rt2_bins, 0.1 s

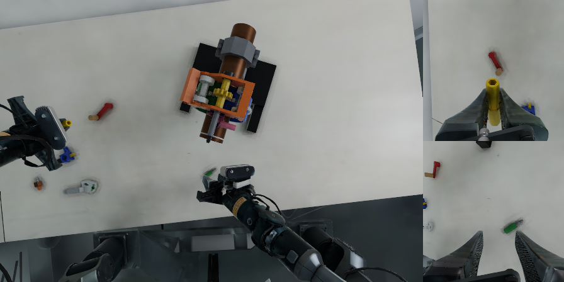R 202 -12 82, 37 48 -79, -2 -85 -53, 46. L 365 351 178, 38 -9 -92, -91 -23 -35, 16. Camera 296 -17 696, 2 1 -100, -5 -100 -1

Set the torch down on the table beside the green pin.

0 128 135 130 132 119 139 138 127 125 131 117 125 138 254
